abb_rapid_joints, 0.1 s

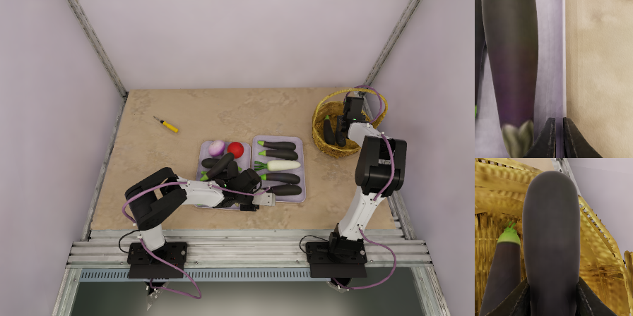R joints -9 113 74 -6 21 -9, 498 -444 94, 59 -46 -66, -29 -89 36, 30. L joints -59 102 47 3 9 37, 193 -59 21, 18 -59 -79, -96 6 -27, 9. Camera -158 18 954, 49 1 -87, 0 -100 -1
T_ROB_R: MoveAbsJ [-8.7,112.8,73.5,-5.9,21.1,-8.6], vmax, fine, tool0;
T_ROB_R: g_MoveTo 29.8;
T_ROB_L: MoveAbsJ [-59.4,102.5,47.0,3.0,8.8,37.0], vmax, fine, tool0;
T_ROB_L: g_MoveTo 8.8;

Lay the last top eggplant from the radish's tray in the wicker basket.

T_ROB_R: MoveAbsJ [-8.7,117.5,72.2,-0.7,21.9,-6.0], vmax, fine, tool0;
T_ROB_R: g_MoveTo 0.0;
T_ROB_L: MoveAbsJ [-59.1,102.8,47.0,1.1,9.7,37.4], vmax, fine, tool0;
T_ROB_L: g_MoveTo 3.5;
